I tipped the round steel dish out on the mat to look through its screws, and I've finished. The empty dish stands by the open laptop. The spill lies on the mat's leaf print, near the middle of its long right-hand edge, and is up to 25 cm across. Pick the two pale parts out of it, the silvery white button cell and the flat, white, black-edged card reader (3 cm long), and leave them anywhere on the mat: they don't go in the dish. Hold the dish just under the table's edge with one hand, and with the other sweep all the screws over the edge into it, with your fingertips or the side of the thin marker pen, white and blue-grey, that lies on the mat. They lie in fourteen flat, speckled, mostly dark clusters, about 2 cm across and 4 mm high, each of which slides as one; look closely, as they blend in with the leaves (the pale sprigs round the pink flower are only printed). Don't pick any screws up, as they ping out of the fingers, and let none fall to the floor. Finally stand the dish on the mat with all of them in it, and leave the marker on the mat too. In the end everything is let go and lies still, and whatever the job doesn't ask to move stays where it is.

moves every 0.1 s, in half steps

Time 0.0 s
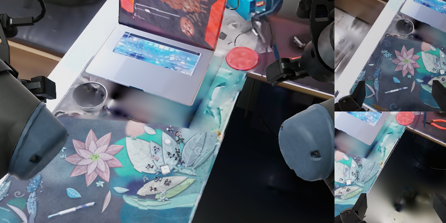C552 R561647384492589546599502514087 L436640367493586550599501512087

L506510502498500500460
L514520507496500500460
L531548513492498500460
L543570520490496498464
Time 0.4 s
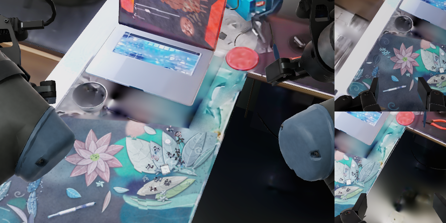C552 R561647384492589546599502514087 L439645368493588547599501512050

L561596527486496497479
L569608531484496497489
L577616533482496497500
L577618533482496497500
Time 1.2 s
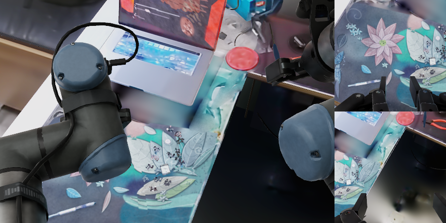C552 R561647384492589546599502514087 L466687379494596527598501518034

L577618531482494497500
L577618533482496497500
L577616533482496497500
L577616533482496497500
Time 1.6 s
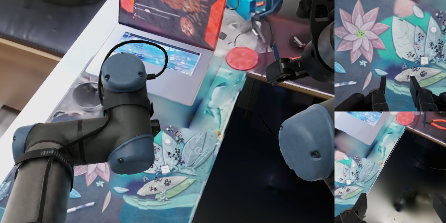C552 R561647384492589546599502514087 L480708385495599516598501521034

L577616533484494497500
L577616533482494497500
L569604529486496497500
L561590527486496497500
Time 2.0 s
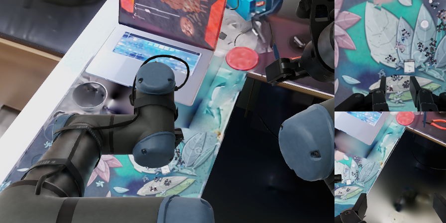C552 R561647384492589546599502514087 L493728391496600505597502524034

L541562518492498498500
L529542513494498500500
L512518507
L506508504
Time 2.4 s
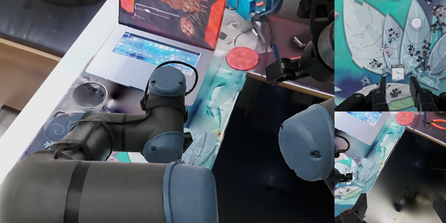C552 R561647384492589546599502514087 L498736393497600502597503524034

hold
hold
L500512502
L502524502
L502540500
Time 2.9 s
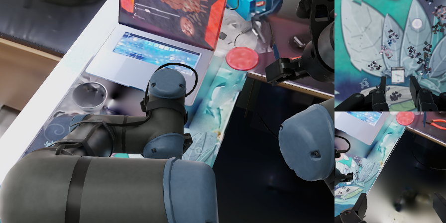C552 R561647384492589546599502514087 L498738393497600502597503524034

L502544498
L502538498
L502530498
L502518500
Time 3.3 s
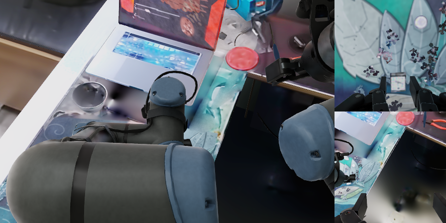C552 R561647384492589546599502514087 L498744393497600502597503524034

L500514498
L500506498
L500504498
hold
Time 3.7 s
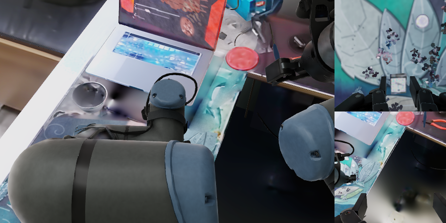C552 R561647384492589546599502514087 L498745393497600502597503524034

hold
L500502500498500498466
L500500500498500498466
L500500500500500500468
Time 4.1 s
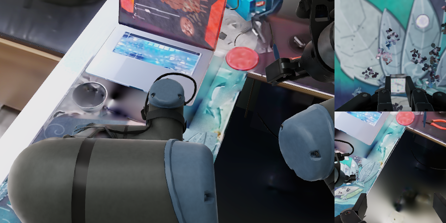C552 R561647384492589546599502514087 L498746393498600501597502524022

L500500500500500500478
L502500500500500500478
L502498500500500500478
hold
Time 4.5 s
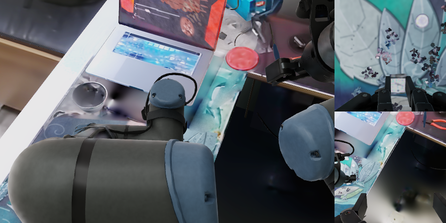C552 R561647384492589546599502514087 L499746393497600501597502524022

hold
hold
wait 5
L500488500
L500474500
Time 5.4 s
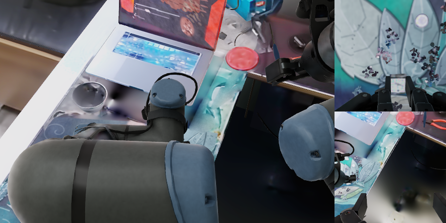C552 R561647384492589546599502514087 L499744393497600502597503524022

L492456510
L481446517
L456458540
L437474555
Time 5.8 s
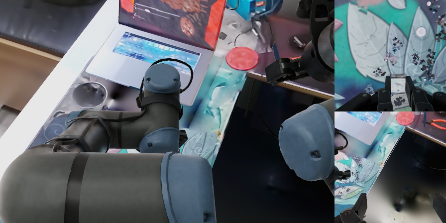C552 R561647384492589546599502514087 L494736397497600502597503524022

L416492578
L406496586
L417510574
L435518557
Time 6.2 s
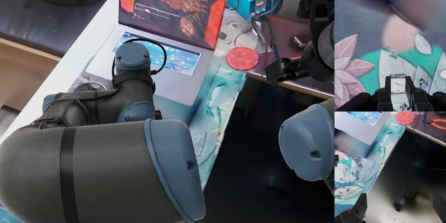C552 R561647384492589546599502514087 L479736411497600502597503524022

L467538529
L481548519
L496544504
L496530502
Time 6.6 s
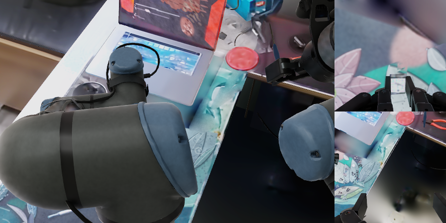C552 R561647384492589546599502514087 L475743414497600502597503524022

L498514500500500500514
L498508502500500500514
L500504502500500500514
L500502502500500500507
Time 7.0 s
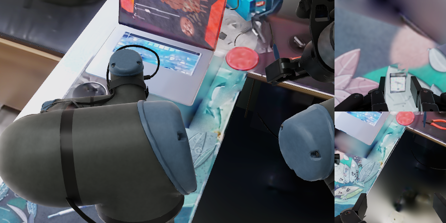C552 R561647384492589546599502514087 L475744414497600501597503524036

L498502502
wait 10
L502486500
L502474500
L512456499
L524448497
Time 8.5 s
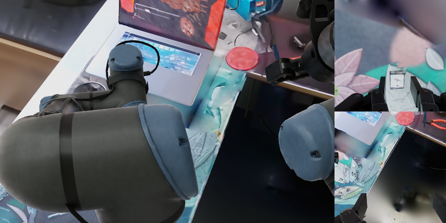C552 R561647384492589546599502514087 L476739415497600502597503524036

L556462499500506500500
L578482499498510500500
L600502500498512500500
L604508501498510500500
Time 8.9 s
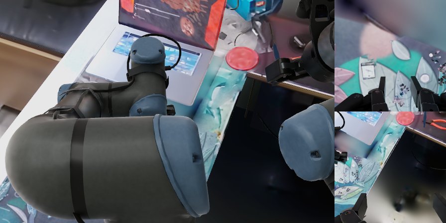C552 R561647384492589546599502514087 L490736415497600502598503519036

L582508500500508500500
L556504500
L524502499
L510502498
